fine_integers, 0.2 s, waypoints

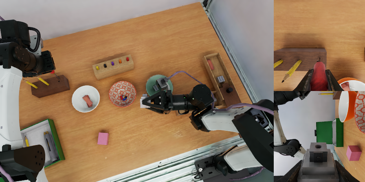R 288 -77 148, 26 96 -1, -2 -1 -100, 36. L 523 231 168, 35 0 -94, 0 -100 0, 16. Camera 153 -3 759, 29 -9 -95, -29 -96 0
28797,-7672,14823,-15709,2267,-1904,3577,52334,23117,16767,30878,32,5540,1645

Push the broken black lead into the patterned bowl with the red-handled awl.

28781,-7652,14823,-15710,2262,-1899,2484,51465,23328,15158,31075,17,4959,12
